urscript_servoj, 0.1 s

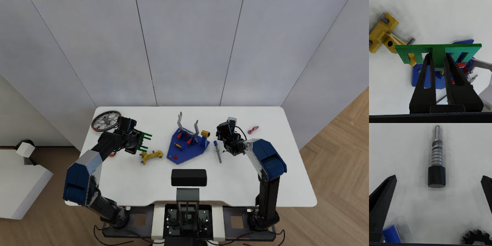R joints 25 114 -54 -13 -25 25, 420 -215 53, 74 -15 -65, -19 -98 1, 96. L joints -14 93 -66 33 -5 -85, 313 233 131, 46 -23 -86, 81 -30 51, 13. Camera -139 4 951, 57 2 -82, 2 -100 -1
servoj([0.4367, 1.9870, -0.9389, -0.2239, -0.4379, 0.4387]) # right
rq_move(2) # right
servoj([-0.2460, 1.6163, -1.1583, 0.5792, -0.0887, -1.4845]) # left
rq_move(220) # left

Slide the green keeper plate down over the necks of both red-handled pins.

rq_move(0) # right
servoj([-0.3423, 1.6238, -1.1687, 0.5276, -0.0175, -1.4093]) # left
rq_move(255) # left
